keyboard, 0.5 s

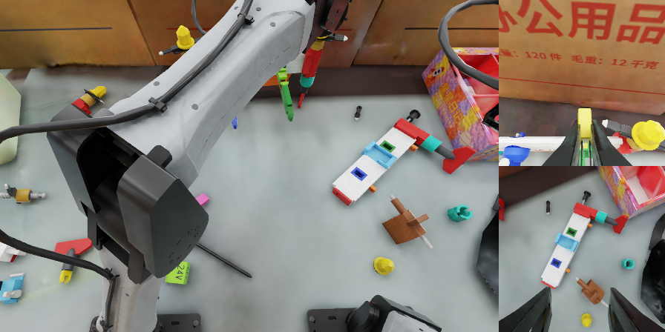R 317 242 173, 21 85 48, 92 0 -40, 48. L 67 268 450, -9 48 87, 99 -3 11, 9. Camera 553, 0 90 43, 100 0 0

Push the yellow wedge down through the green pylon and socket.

L> f7 x9
